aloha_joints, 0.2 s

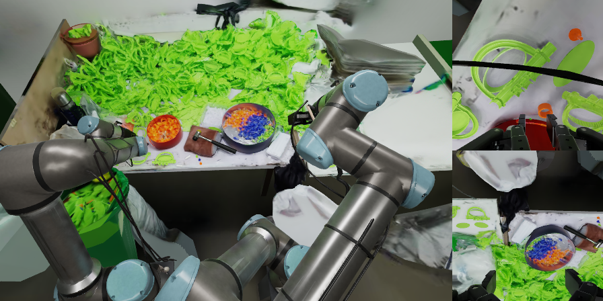R joints 46 -127 111 -94 -70 -40, 371 -303 429, 47 1 -88, 0 100 1, 88. L joints 95 -60 112 -159 -115 54, 618 333 37, 31 -39 -87, 79 62 0, 30. Camera -99 -35 1037, 54 -2 -84, -7 -100 -2
[1.666, -1.045, 1.950, -2.772, -2.005, 0.937, 0.35, 0.795, -2.221, 1.935, -1.645, -1.227, -0.706, 1.00]

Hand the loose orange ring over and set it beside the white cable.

[1.672, -1.045, 1.929, -2.737, -2.006, 0.944, 0.34, 0.795, -2.221, 1.935, -1.645, -1.227, -0.706, 1.00]
